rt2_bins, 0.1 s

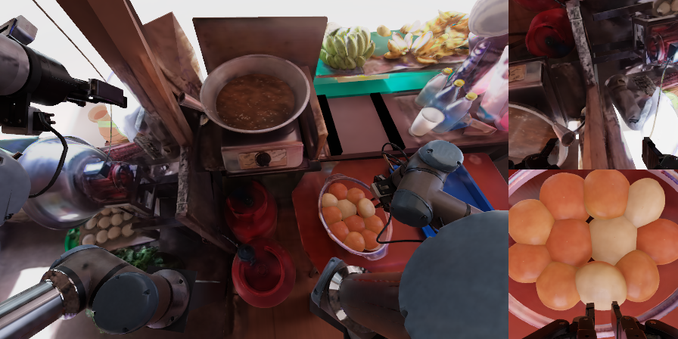R 359 -356 110, 0 0 -100, 94 34 0, 20. L 374 371 513, 49 1 -87, -1 100 1, 87. Camera 73 2 843, 45 9 -89, 11 -99 -5

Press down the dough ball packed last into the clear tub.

0 128 128 127 128 128 128 195 128 128 128 128 128 128 0
